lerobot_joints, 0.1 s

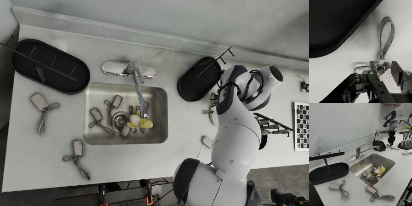R joints -14 60 -38 -64 28 105 138, 568 -444 204, -19 3 -98, -13 -99 0, 30. Camera 441 204 1018, 15 -36 -92, -4 -93 36
{"j1.pos": -13.7, "j2.pos": 60.3, "j3.pos": -38.1, "j4.pos": -64.0, "j5.pos": 28.2, "j6.pos": 105.0, "j7.pos": 138.4, "grip.pos": 35}

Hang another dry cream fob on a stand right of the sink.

{"j1.pos": -14.1, "j2.pos": 61.5, "j3.pos": -37.8, "j4.pos": -63.3, "j5.pos": 28.5, "j6.pos": 105.5, "j7.pos": 138.4, "grip.pos": 35}
